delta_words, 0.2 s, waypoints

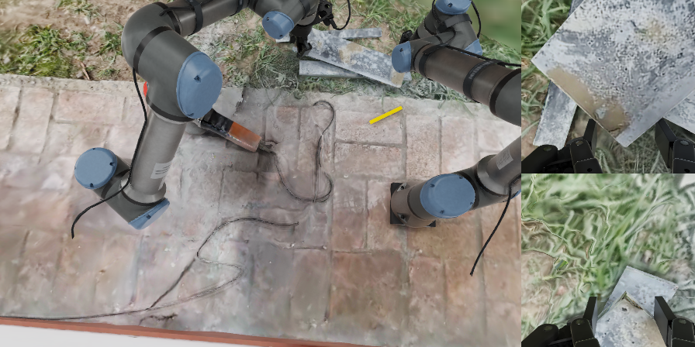R 510 1073 620, 1 100 0, 41 0 -91, 52. L 132 1076 680, -1 100 -1, 41 0 -91, 53. Camera 1122, 1 98 21, 100 -1 0

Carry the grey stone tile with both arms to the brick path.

R right 23 up 1 near 28 tipaway 0 close 40 L right 29 up 4 near 30 tipaway 0 close 8
